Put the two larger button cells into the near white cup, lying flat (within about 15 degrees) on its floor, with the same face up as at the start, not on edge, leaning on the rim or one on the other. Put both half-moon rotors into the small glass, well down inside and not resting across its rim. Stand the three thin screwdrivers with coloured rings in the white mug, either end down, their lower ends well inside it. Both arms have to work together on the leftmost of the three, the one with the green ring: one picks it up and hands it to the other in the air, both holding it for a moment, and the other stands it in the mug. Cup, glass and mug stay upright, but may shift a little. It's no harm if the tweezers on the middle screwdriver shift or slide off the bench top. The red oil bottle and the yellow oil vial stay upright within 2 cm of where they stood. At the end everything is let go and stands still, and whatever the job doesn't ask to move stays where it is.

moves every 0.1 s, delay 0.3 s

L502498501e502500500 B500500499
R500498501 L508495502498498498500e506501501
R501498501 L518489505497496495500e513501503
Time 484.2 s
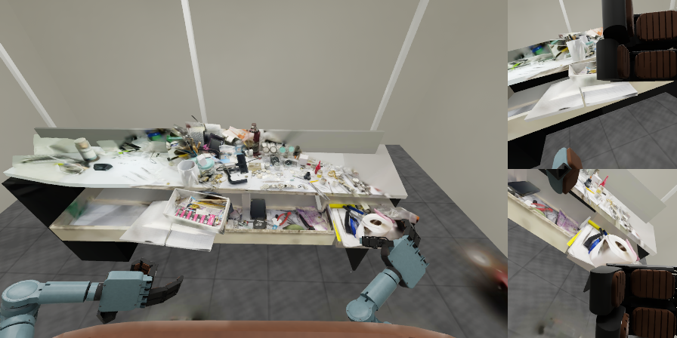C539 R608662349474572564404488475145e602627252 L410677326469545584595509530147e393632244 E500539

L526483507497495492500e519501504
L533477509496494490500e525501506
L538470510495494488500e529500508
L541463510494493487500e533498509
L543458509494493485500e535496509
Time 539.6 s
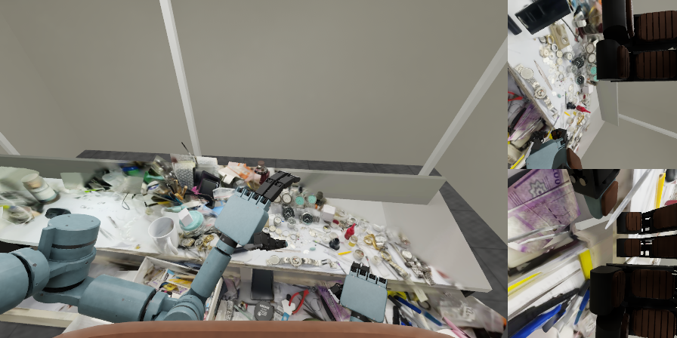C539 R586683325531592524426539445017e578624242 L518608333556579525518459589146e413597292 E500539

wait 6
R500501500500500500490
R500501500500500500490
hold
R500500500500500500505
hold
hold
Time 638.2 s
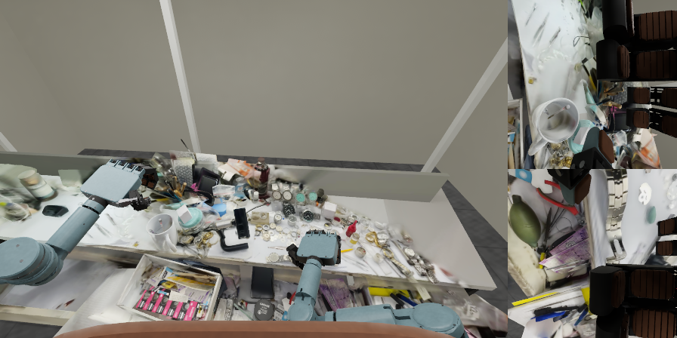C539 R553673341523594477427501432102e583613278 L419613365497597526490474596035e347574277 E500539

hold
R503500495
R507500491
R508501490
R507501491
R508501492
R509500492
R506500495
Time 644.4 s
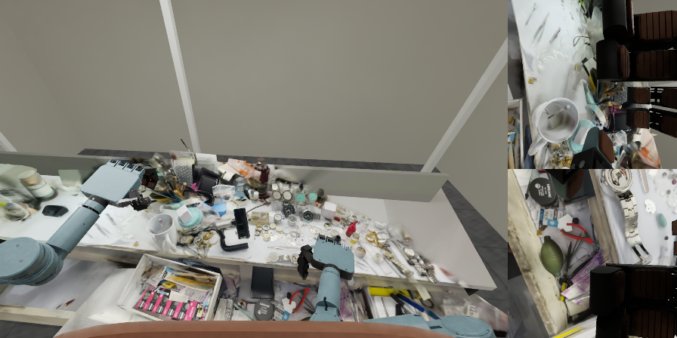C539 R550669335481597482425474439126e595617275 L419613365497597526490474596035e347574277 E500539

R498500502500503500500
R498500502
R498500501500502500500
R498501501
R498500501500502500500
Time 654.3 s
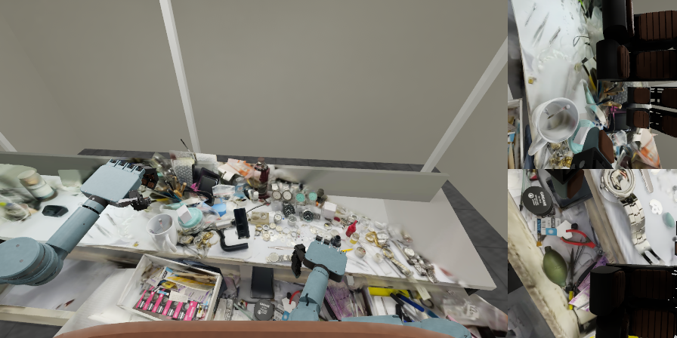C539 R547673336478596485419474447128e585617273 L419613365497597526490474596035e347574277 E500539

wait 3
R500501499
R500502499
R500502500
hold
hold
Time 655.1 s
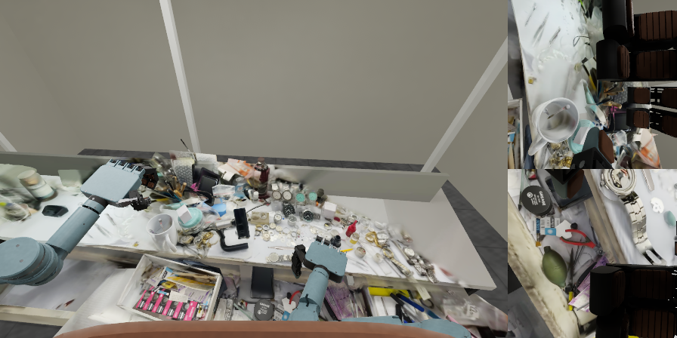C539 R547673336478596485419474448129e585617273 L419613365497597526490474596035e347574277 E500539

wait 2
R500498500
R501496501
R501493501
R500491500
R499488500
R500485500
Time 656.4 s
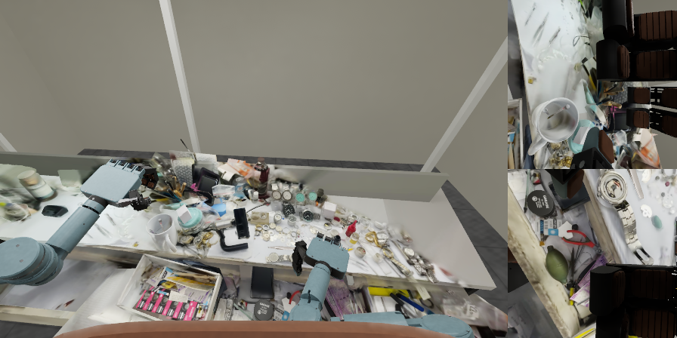C539 R547667335479596484419473448129e587616275 L419613365497597526490474596035e347574277 E500539

R506500511504495501500e516501503
R513501520506491501500e529500505
R519501525507487500500e540499506
R524500525508484499500e550496505
R527501520507481499500e556492503
R529502512504480498500e560487500
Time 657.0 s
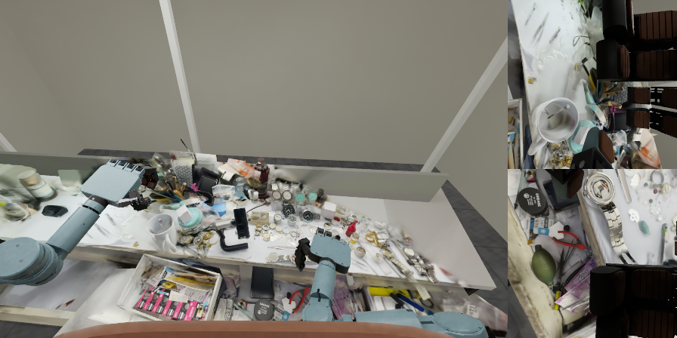C539 R551667343479597489428477435129e598615276 L419613365497597526490474596035e347574277 E500539

R531502502502480496500e558483497
R530502494501481496500e555480493
R529503488499484496500e548480490
R526503485497487496500e540481489
R520503485497490497500e530484490
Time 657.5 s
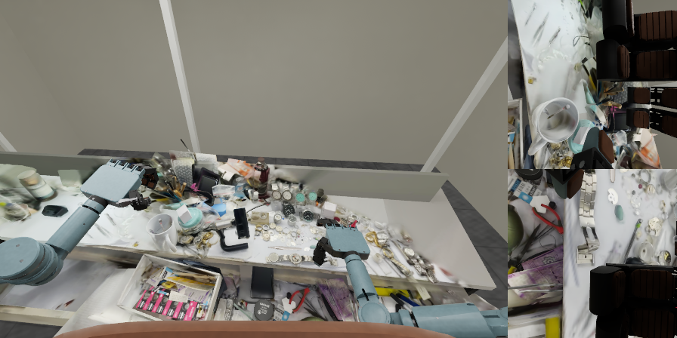C539 R564668347486598490457485411129e625609276 L419613365497597526490474596035e347574277 E500539

R513501491498495499500e517490494
R506500497e506496498
hold
hold
hold
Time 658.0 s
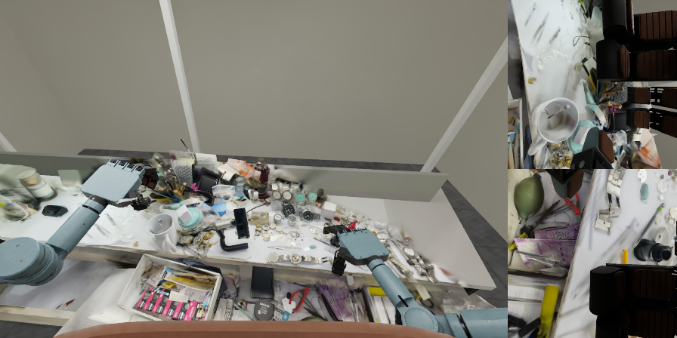C539 R572669341491598484470482406129e640603272 L419613365497597526490474596035e347574277 E500539

hold
R500502499
R500503499
R500503499
R500503500
R500502500
R500502499
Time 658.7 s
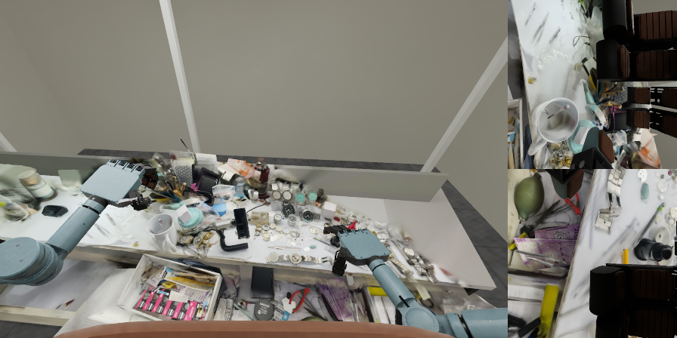C539 R572669341491598485470482406129e640603272 L419613365497597526490474596035e347574277 E500539

R500502499
R500502499
R500502500
R500503500
R500503499
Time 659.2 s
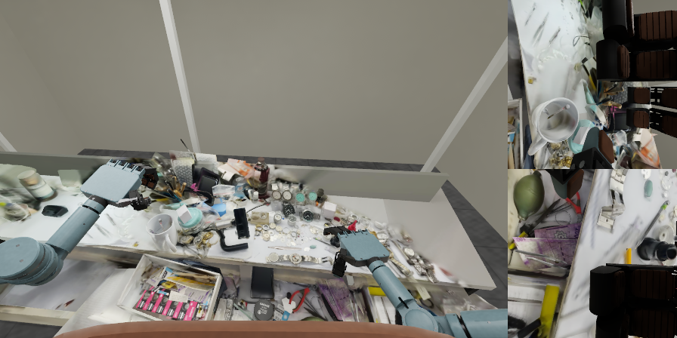C539 R572671341491598484470482406129e639603272 L419613365497597526490474596035e347574277 E500539

R500502499
R500502500
hold
hold
hold
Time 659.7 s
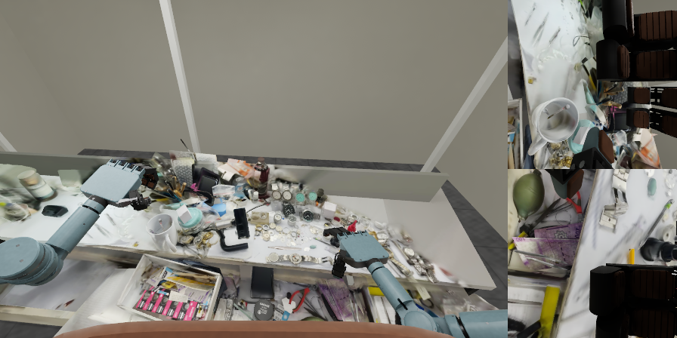C539 R572672341491598485470483406129e639604272 L419613365497597526490474596035e347574277 E500539

hold
hold
R499501499
R499502499
hold
R500501500
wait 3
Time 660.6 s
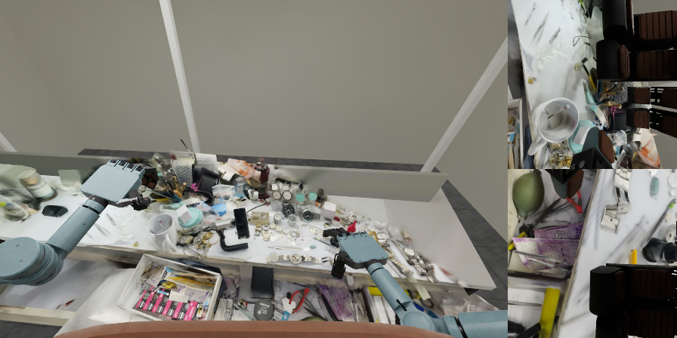C539 R572673341491598484470482406129e638604272 L419613365497597526490474596035e347574277 E500539

hold
R500501499500500499507
R501501499500500499507
R501501498
R501501499
R501501499500500500505
R501501498500500500505
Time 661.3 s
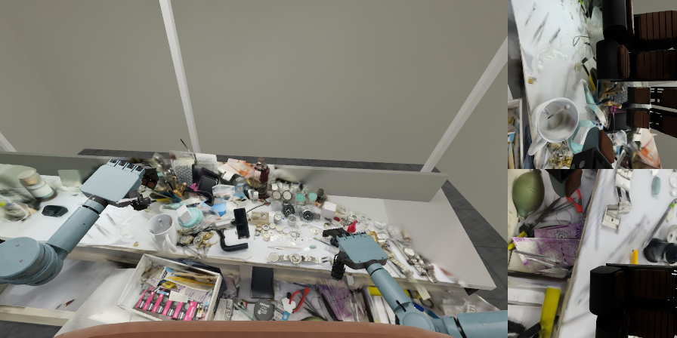C539 R572673340492598484470483406132e638604272 L419613365497597526490474596035e347574277 E500539

R501501498
R501501498
R501502498
R500501498
R500501498500500500508
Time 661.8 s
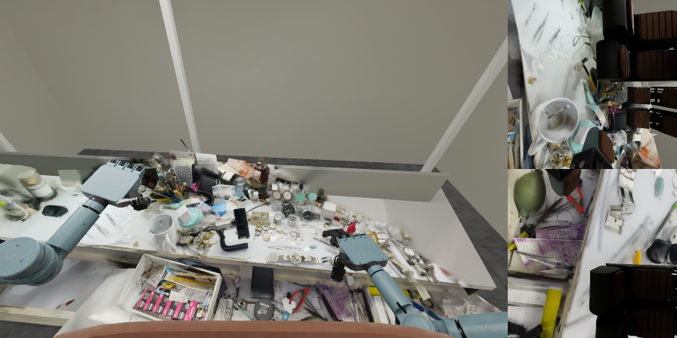C539 R572674339491598484470483406136e638604271 L419613365497597526490474596035e347574277 E500539

R501501498500500500508
R501501498
hold
hold
hold
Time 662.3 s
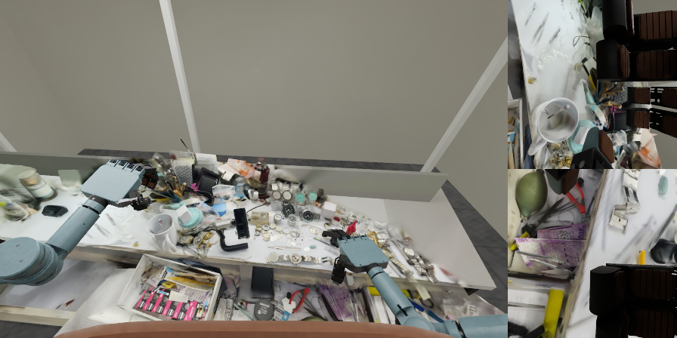C539 R572674338491598484470483406143e639605271 L419613365497597526490474596035e347574277 E500539

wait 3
R500493501
R499486502
R496476502501500500488
R493469503501500500488
R491473502499499504486
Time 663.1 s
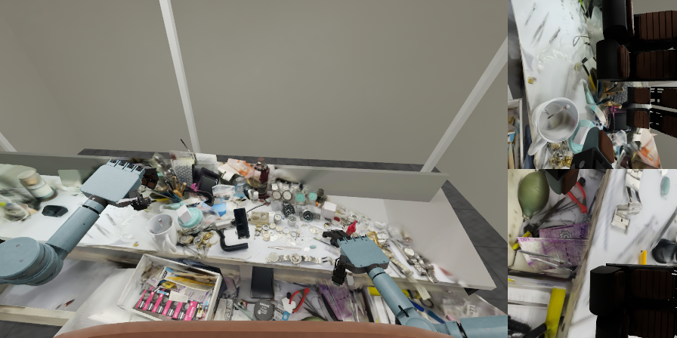C539 R572671338492598484470483406140e640603271 L419613365497597526490474596035e347574277 E500539

R490479502499498507491
R495492502498497511491
R497501502496495515494
R503503502498497507500
R502503502499498505494
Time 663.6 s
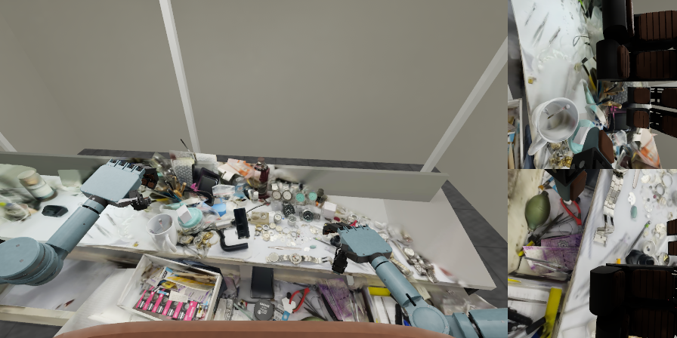C539 R567661339478596481477476406115e643600271 L419613365497597526490474596035e347574277 E500539

R498503501498497510493
R500504501498496509500
R501503501499498505500
R501503502500499502500
R500503500
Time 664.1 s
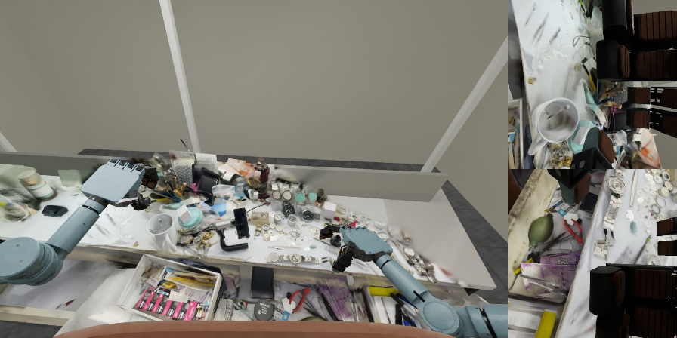C539 R566662339464590476487470406104e647597269 L419613365497597526490474596035e347574277 E500539

R500503500
R500502500500500501500
R500502500
R500503500499500501500
R499503500
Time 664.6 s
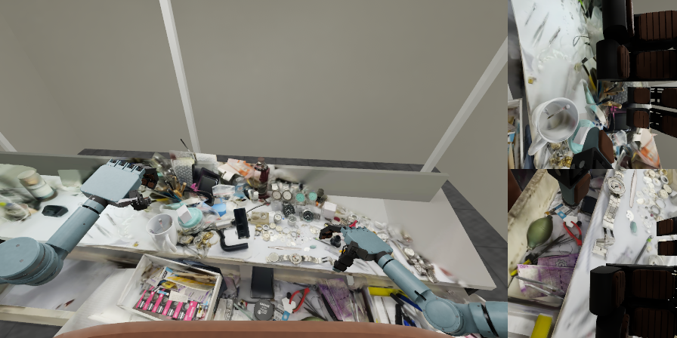C539 R567663340462590476488470405104e647597269 L419613365497597526490474596035e347574277 E500539

R500502500
R500502500500499501500
R500502500
R500502500
R499502500500500501500
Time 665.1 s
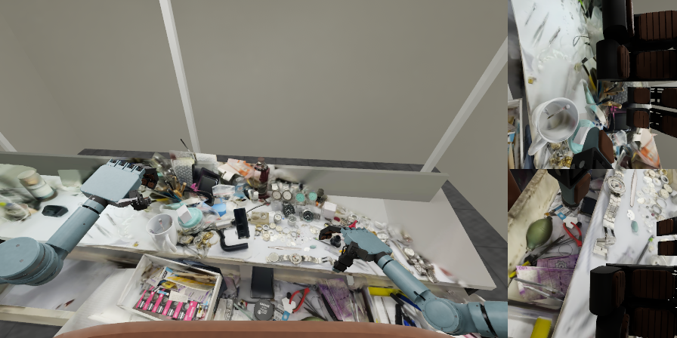C539 R567665340461589475489469406104e647597269 L419613365497597526490474596035e347574277 E500539

R499502500
R500503500500499501500
hold
hold
hold
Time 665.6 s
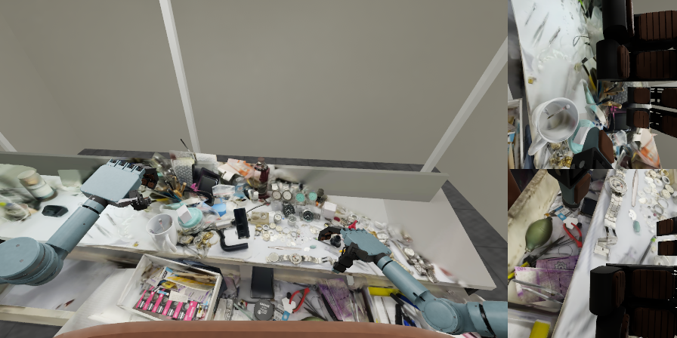C539 R567666340459588475490468406104e646598269 L419613365497597526490474596035e347574277 E500539

hold
R500505500
R500510500
R499509500
R497505496
R496502493
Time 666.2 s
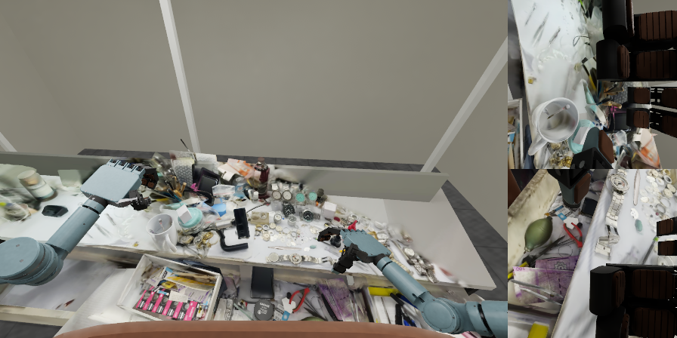C539 R567669340460588475491468406104e646598269 L419613365497597526490474596035e347574277 E500539

R497502495
R498501495
R498500493
R498499493499501500500
R498499496
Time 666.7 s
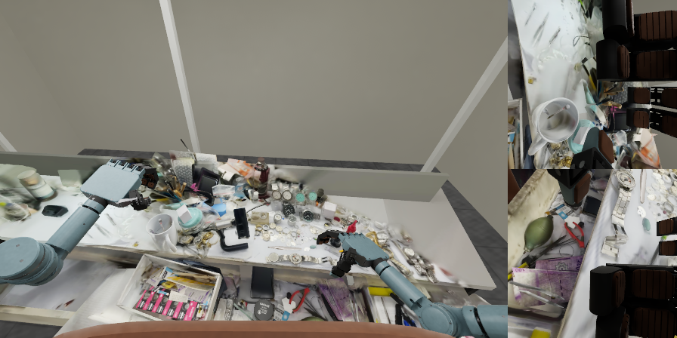C539 R565670338460588475491469405105e645600269 L419613365497597526490474596035e347574277 E500539

hold
R500493500
R500487501
R500485501
R500485501
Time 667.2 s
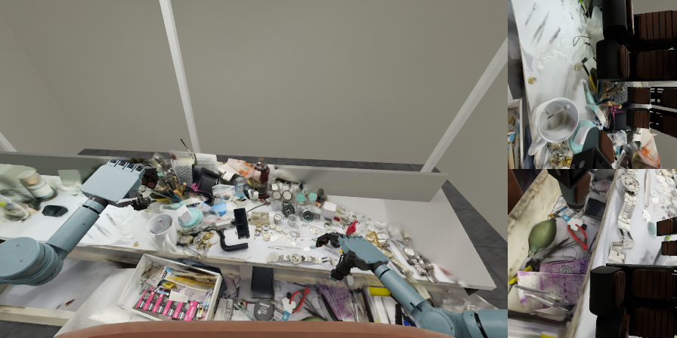C539 R564669335460588474490468406105e645600268 L419613365497597526490474596035e347574277 E500539

R500491501
R500497500
hold
hold
hold
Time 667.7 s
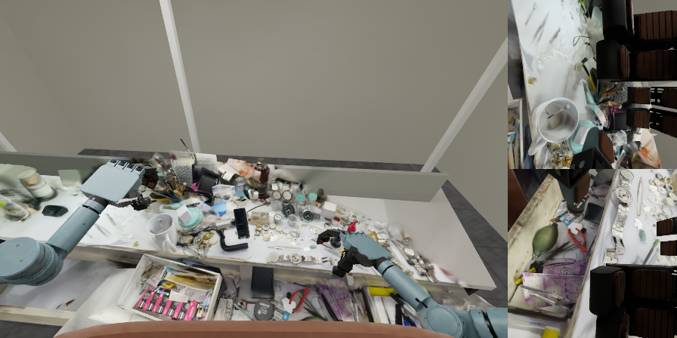C539 R564664336460588474490468406105e647598268 L419613365497597526490474596035e347574277 E500539

R498501502499499499500
R496501504498499498500
R495500504498499498500
R495500503498498498500
R496500503
R496500503499499499500
R497501502498499499500
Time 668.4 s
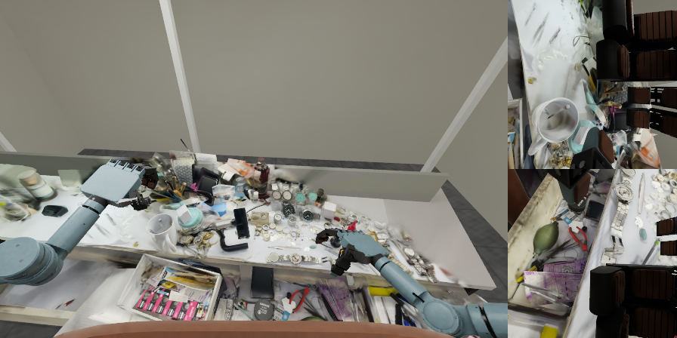C539 R563664337463588471491465407105e646597270 L419613365497597526490474596035e347574277 E500539

R497500502498499499500
R498500502
R499500502
R499501501
R499501501
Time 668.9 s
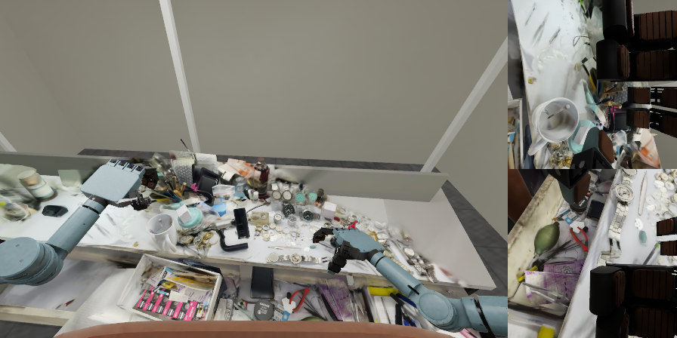C539 R562664338465588468492463407105e645597272 L419613365497597526490474596035e347574277 E500539

R499502502499500499500
R499502502
R498501501
R499501501
R499501501500499499500
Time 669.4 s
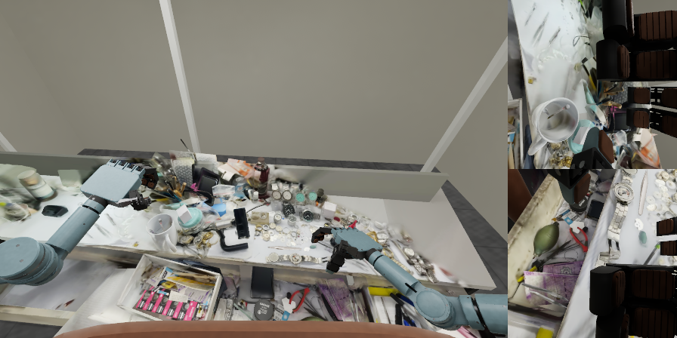C539 R561665339466588467491462408105e645597272 L419613365497597526490474596035e347574277 E500539

R499501502
R499501502
R499502501499500499500
R499502501
hold
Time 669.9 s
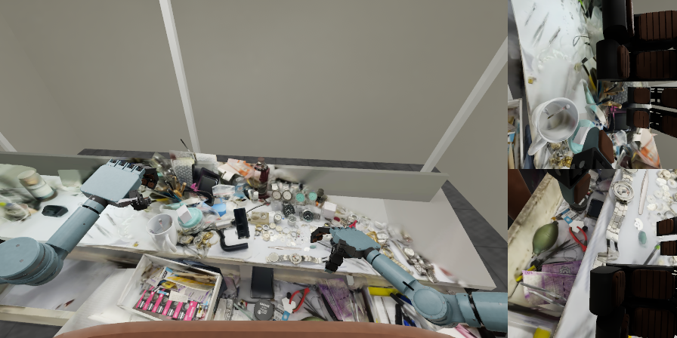C539 R561666340467588466492462408105e644597273 L419613365497597526490474596035e347574277 E500539

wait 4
R501500499
R501501498
R501501498
R501501498
R501501498
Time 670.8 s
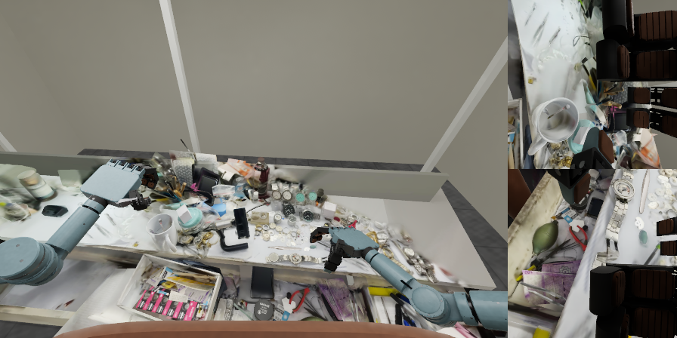C539 R560666340468588466492462408105e643597274 L419613365497597526490474596035e347574277 E500539

R501501498
R501501498
R501501498
hold
hold
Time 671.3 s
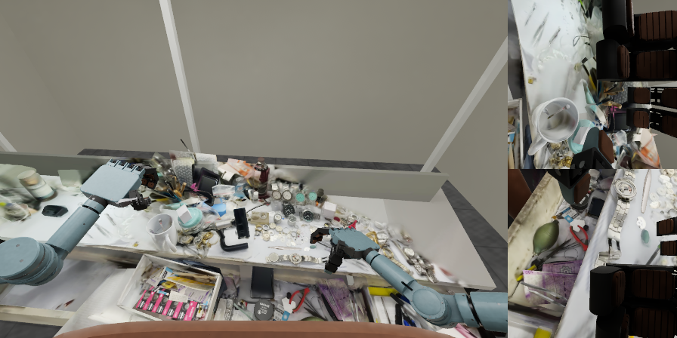C539 R561667339468588466492462408105e644597273 L419613365497597526490474596035e347574277 E500539

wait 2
R501500500
R502501500
R502502499
hold
R500501500
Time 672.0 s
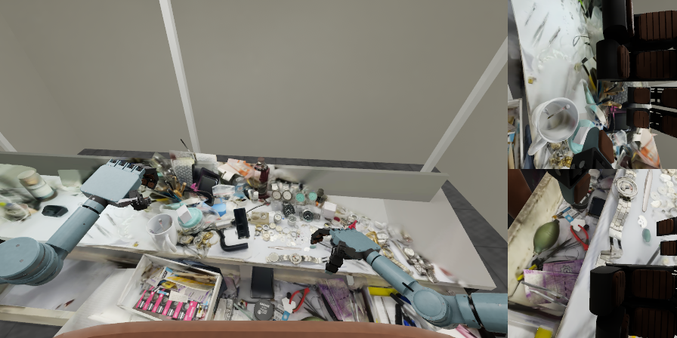C539 R561667339468588466492462408105e644597273 L419613365497597526490474596035e347574277 E500539

R500502500
R499502500
R499502500
hold
hold
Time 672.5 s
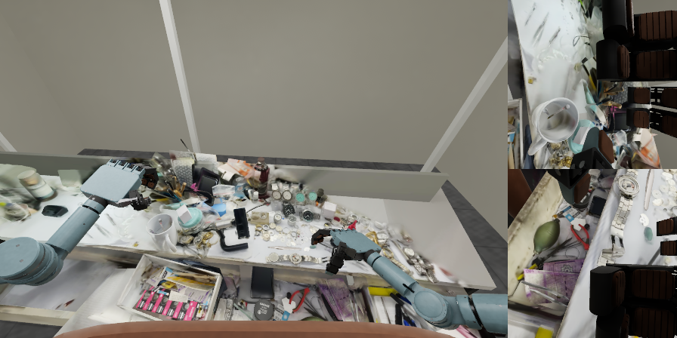C539 R562668339468588466491462408105e644598273 L419613365497597526490474596035e347574277 E500539

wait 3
R500500499
R500500498
R500500497
R500500497
R500500497
R500500498
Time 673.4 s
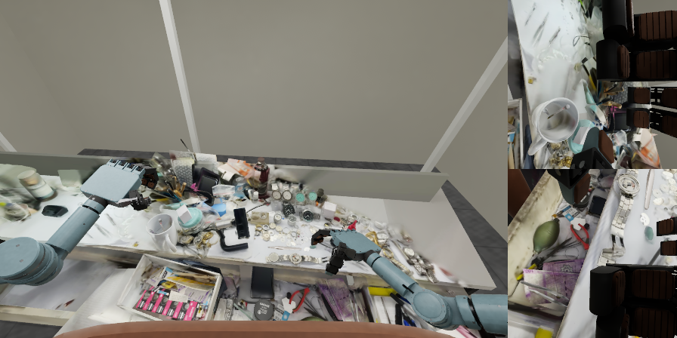C539 R561668339468589467491462408105e644598273 L419613365497597526490474596035e347574277 E500539

R501500498
R501500497
R500500497
hold
hold
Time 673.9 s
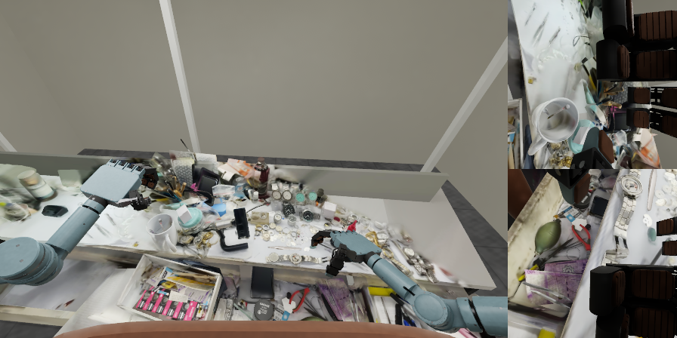C539 R561668337467588466491462408106e644598272 L419613365497597526490474596035e347574277 E500539

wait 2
R505500497
R509500493
R511501492
R511501492
R511501492
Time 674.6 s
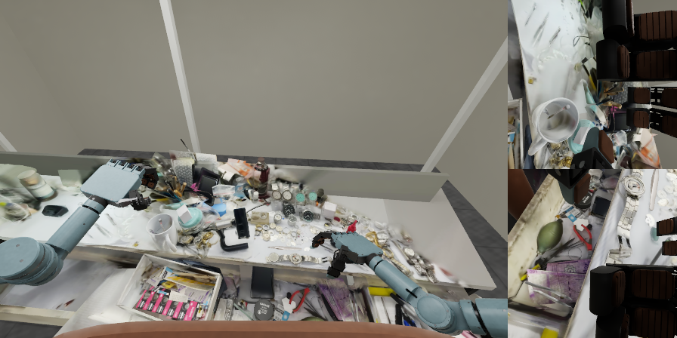C539 R563668336467588466492462408106e645597271 L419613365497597526490474596035e347574277 E500539

R511500493
R507500496
R506500496
R507500495
R507501495
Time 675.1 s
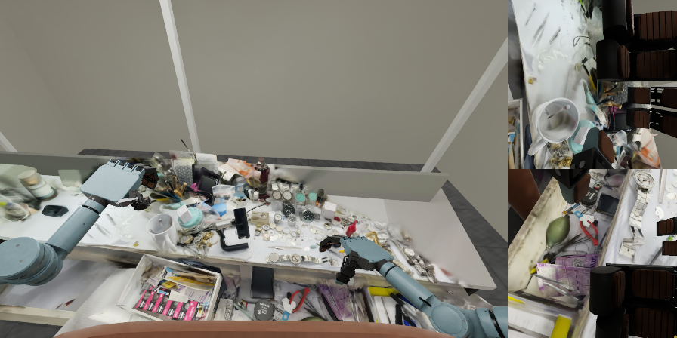C539 R568668332467588466491462408106e649596267 L419613365497597526490474596035e347574277 E500539

R507501495
R506500496
R506500496
R505500496
R505501497
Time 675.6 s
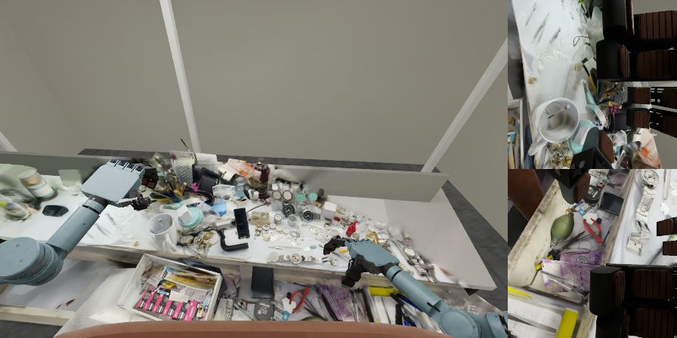C539 R571669329467588466492462408106e651595265 L419613365497597526490474596035e347574277 E500539

R504500497
R504500497
R504500497
R503500498
R503500498
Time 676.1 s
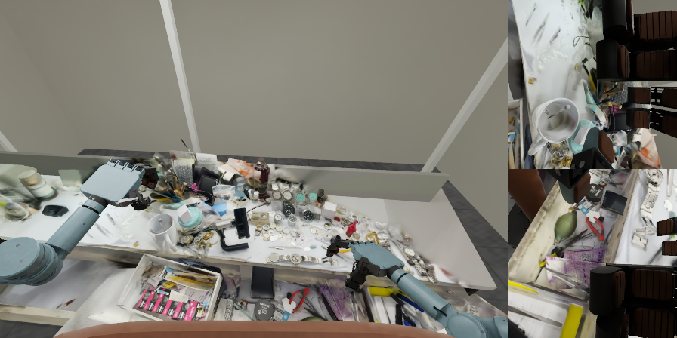C539 R573669328467588466492462408106e653594263 L419613365497597526490474596035e347574277 E500539

R502500498
R502500499
R502500499
R502500498
R502500498
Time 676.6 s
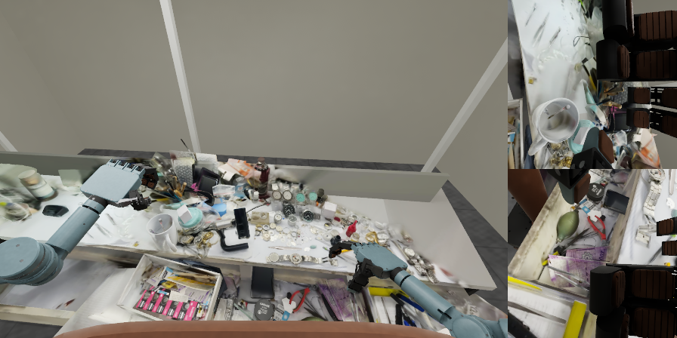C539 R575669327467588466491462408106e654593262 L419613365497597526490474596035e347574277 E500539

R502500499
R502501499
R502500498
R502500498
R502500499
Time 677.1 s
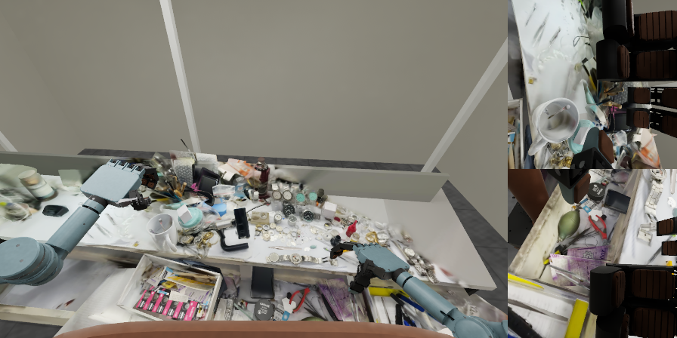C539 R575669326467588466492462408106e654593261 L419613365497597526490474596035e347574277 E500539

R502500499
R502500498
hold
hold
hold
